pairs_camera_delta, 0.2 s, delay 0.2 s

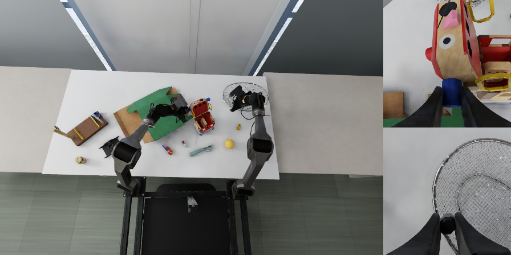R 269 -158 1091, -26 -7 96, 72 -69 14, 15. L -28 -105 1032, 62 -12 78, 48 84 -26, 20. Camera 1108, 3 -32 -95

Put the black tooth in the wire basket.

R: position x=+37 y=-27 z=+43 rotation rx=+2.6 ry=+1.4 rz=+7.0 grip=-15 | L: position x=+1 y=+2 z=+0 rotation rx=-0.4 ry=-0.3 rz=+0.9 grip=-20
